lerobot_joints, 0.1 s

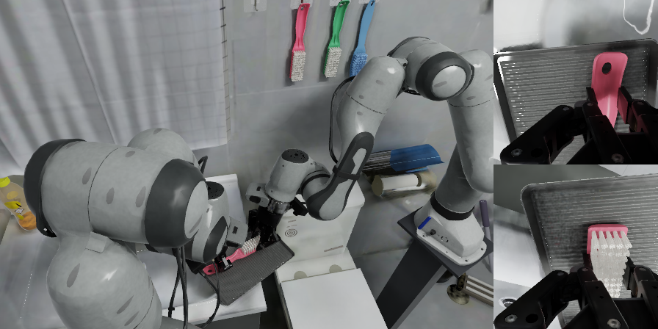R joints 41 31 23 -128 -9 174 -23, 236 95 25, -2 34 -94, -100 -3 0, 31. L joints -44 0 -2 -167 0 167 43, 230 232 27, 0 0 -100, 100 4 0, 26. Camera -257 423 966, 61 -36 -71, -51 -86 0
{"right_j1.pos": 40.9, "right_j2.pos": 31.3, "right_j3.pos": 22.9, "right_j4.pos": -128.0, "right_j5.pos": -9.1, "right_j6.pos": 173.8, "right_j7.pos": -23.0, "right_grip.pos": 35, "left_j1.pos": -44.0, "left_j2.pos": -0.4, "left_j3.pos": -2.5, "left_j4.pos": -167.3, "left_j5.pos": -0.5, "left_j6.pos": 166.6, "left_j7.pos": 43.0, "left_grip.pos": 29}

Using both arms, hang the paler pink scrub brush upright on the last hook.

{"right_j1.pos": 37.5, "right_j2.pos": 26.4, "right_j3.pos": 26.9, "right_j4.pos": -129.2, "right_j5.pos": -7.4, "right_j6.pos": 169.7, "right_j7.pos": -23.6, "right_grip.pos": 0, "left_j1.pos": -44.1, "left_j2.pos": -9.3, "left_j3.pos": -2.8, "left_j4.pos": -168.0, "left_j5.pos": -1.5, "left_j6.pos": 158.5, "left_j7.pos": 43.5, "left_grip.pos": 0}
